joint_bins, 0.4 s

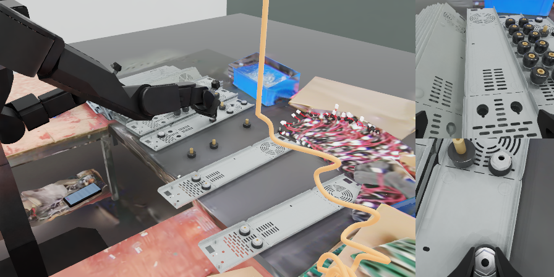R joints -51 -8 26 -26 -16 1 38, 663 -11 36, 57 21 -80, 34 -94 -1, 18. L joints -5 -4 2 105 4 1 -32, 437 238 112, 93 3 -38, 4 -100 1, 99. Camera -131 -1038 687, 52 69 -50, 80 -60 -1

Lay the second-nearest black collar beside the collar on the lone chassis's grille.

155 155 134 53 121 167 165 0 128 128 128 128 128 128 128 253
